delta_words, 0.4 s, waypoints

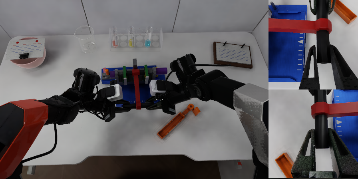R 52 604 251, -75 66 -5, -7 -1 100, 17. L -26 608 245, 87 49 8, 9 -1 -100, 18. Camera 696, 0 89 46, 100 0 0

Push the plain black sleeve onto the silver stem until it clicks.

R left 1 tipaway 0 open 15 L right 1 up 1 tipaway 0 open 15
